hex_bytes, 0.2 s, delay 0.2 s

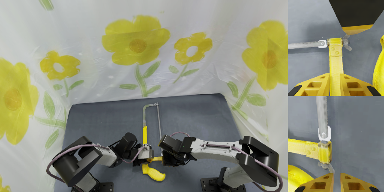R 97 916 222, -28 96 -4, 96 28 4, 7. L 14 920 249, 83 56 -1, -2 2 -100, 10. Camera 950, -2 82 57, 100 2 0

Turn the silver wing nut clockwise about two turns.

8008038227F87FE7FDF168007F9800800800800E39
